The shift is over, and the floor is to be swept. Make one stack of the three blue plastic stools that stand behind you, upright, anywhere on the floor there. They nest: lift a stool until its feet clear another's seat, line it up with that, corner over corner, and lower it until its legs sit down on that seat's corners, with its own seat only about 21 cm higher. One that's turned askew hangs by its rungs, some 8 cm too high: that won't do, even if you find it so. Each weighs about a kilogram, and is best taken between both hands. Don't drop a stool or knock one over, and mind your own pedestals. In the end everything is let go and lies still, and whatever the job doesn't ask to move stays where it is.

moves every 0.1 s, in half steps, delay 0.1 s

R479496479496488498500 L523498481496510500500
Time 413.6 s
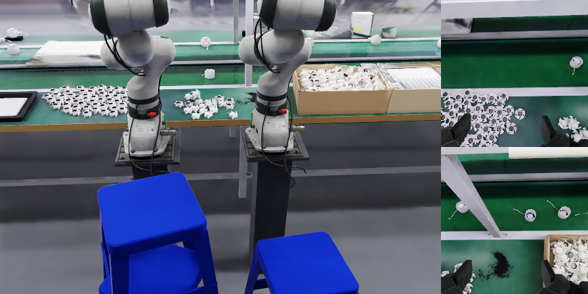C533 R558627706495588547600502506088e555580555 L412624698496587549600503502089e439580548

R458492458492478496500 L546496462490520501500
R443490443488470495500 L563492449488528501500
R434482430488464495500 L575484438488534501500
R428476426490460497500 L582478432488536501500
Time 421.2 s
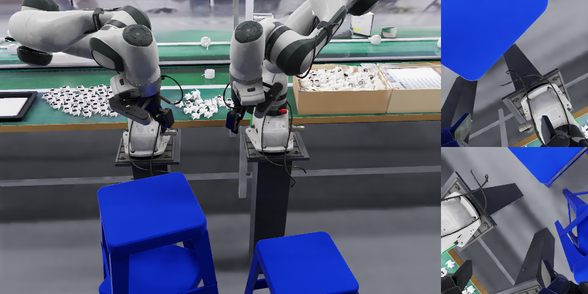C533 R517665538499593537448530420089e599571597 L448664532497592539412479543089e359604579

R455540450494456502500 L473544435500542498500
R462532458494464502500 L479536445500534498500
R460536460494460502500 L471538440500536498500
R454540460492456504500 L467538434500540496500
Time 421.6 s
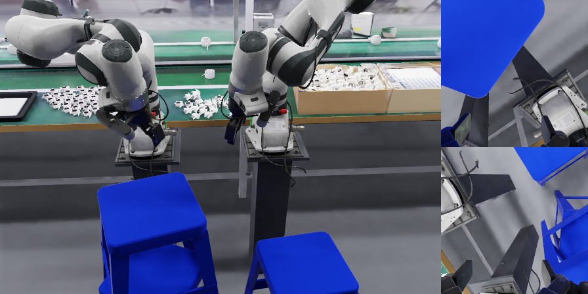C533 R512670532490594533463527411089e596570595 L445670525505592539420480557089e358605580

R464532468494464504500 L475530447500534498500
R462536468494462504500 L467532442502536496500
R458536462492456506500 L463534436502540496500
R465530470494464504500 L471528446500532496500
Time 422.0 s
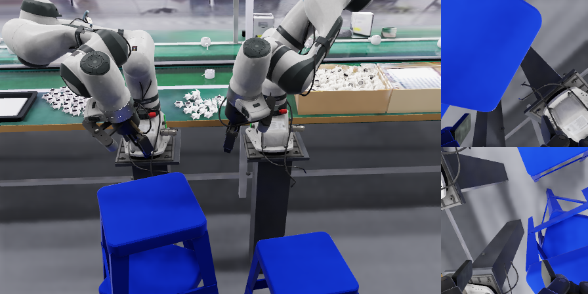C533 R507675527481594527480523405089e594568594 L441675517513591539430481569089e357607582

R463532470492462506500 L463530442500536496500
R460534464492458508500 L459530436500540494500
R467526472494466508500 L469524448500532496500
R465530470492462508500 L461526442502534494500
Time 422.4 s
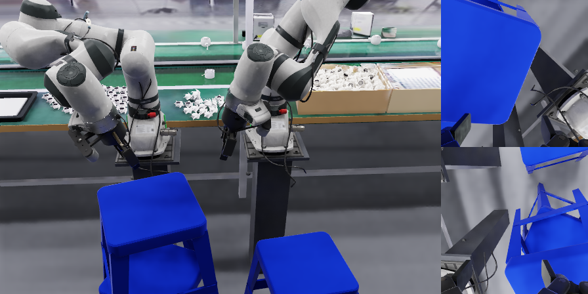C533 R502679523473594519497519402089e592567593 L435679510522591536442482580089e356608584

R462530466491458512500 L457528436502538492500
R469524472492466508500 L469524446500532492500
R467528474493464510500 L463526442499528488500
R464528468491458512500 L459526438497524484500
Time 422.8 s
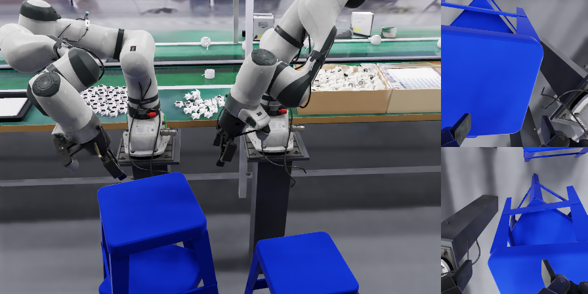C533 R497682519465593510514516402089e590566593 L428682502529590533454483587089e355609585

R471522472493466510500 L469522448497518486500
R469526474487474511500 L463524444495512482500
R468524468483478513500 L459526438491508478500
R466526468481480515500 L453526434489506475500
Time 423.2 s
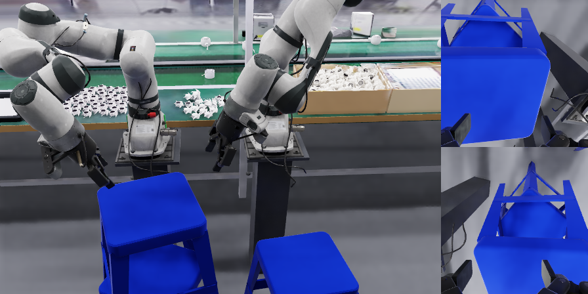C533 R493685515457590500527513405089e588566591 L422684496536589529461486591089e354613586

R475520479487486511500 L467522448491504480500
R477518481487490509500 L470520452493504482500
R481514479486492507500 L476518457493502484500
R481512479486494507500 L476518457491502484500
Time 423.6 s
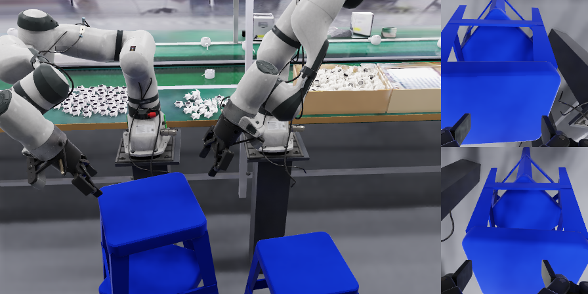C533 R489688512451587491532508406089e586566587 L416687489544586525463492593089e353617586

R483512481486496505500 L478516459493502486500e501514490
R487510483486498505500 L482516463493502488500e503508490
R491510484488498503500 L488512469495502488500
R493510486488498501500 L489508473497500490500
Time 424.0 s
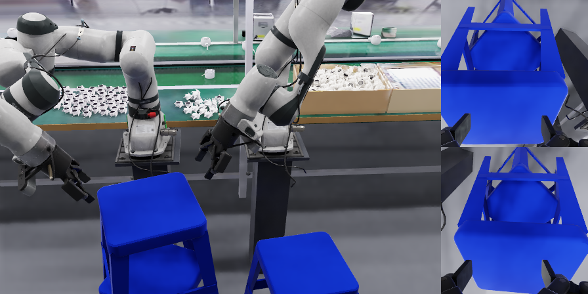C533 R486689510447584485535505406089e585567584 L412689485549585521464497593089e352619586

R493508486490498501500 L491506474497500490500
R493506488490500501500 L493506474497500490500
R495506488490500501500 L495506474497500490500e505498484
R499504490490500499500 L499506478499500490500e505498486
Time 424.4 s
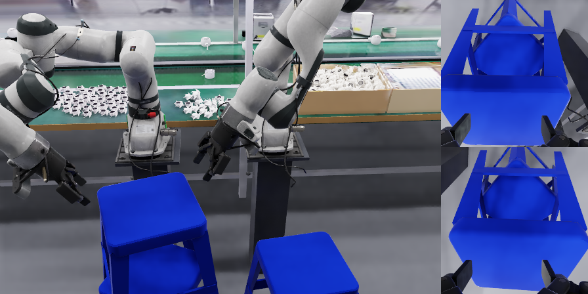C533 R484690509446582482535503406089e584568581 L410689483550584520464500593089e352620586

R500504492492500500500 L501506482498500492500
R500502494494500498500 L501504486
R500502494 L501502488
R500502494 L501502490
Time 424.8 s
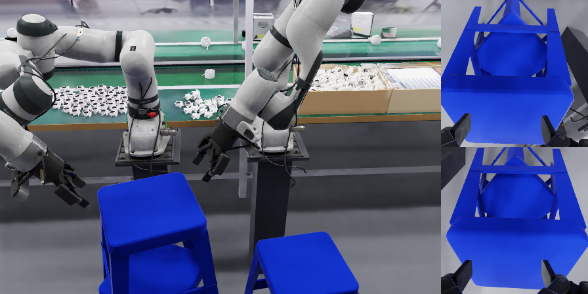C533 R484690509445581481535502406089e583568580 L410690482552583519464501593089e352620585

R502502496 L501502490
R502502498 L499502490
R504502498 L498502494
hold
